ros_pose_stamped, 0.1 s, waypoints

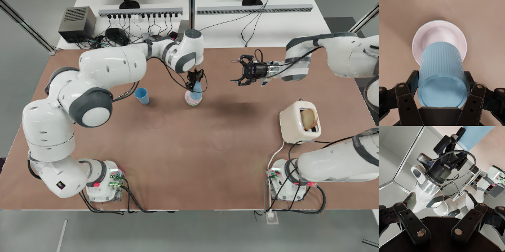R 484 -193 310, -2 100 0, -79 -1 -61, 85. L 494 -13 162, -2 -5 -100, 79 -61 1, 61. Camera -52 19 932, 35 1 -94, 0 -100 -1
right_pose: {position: {x: 0.4836, y: -0.1934, z: 0.3102}, orientation: {x: -0.638, y: 0.305, z: 0.316, w: 0.633}}
right_gripper: {position: 0.0850}
left_pose: {position: {x: 0.4936, y: -0.0127, z: 0.1617}, orientation: {x: 0.897, y: 0.442, z: -0.022, w: 0.019}}
left_gripper: {position: 0.0615}

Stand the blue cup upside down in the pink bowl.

right_pose: {position: {x: 0.4836, y: -0.1934, z: 0.3102}, orientation: {x: -0.636, y: 0.308, z: 0.319, w: 0.631}}
right_gripper: {position: 0.0847}
left_pose: {position: {x: 0.5024, y: -0.0085, z: 0.1507}, orientation: {x: 0.897, y: 0.441, z: -0.001, w: 0.007}}
left_gripper: {position: 0.0217}
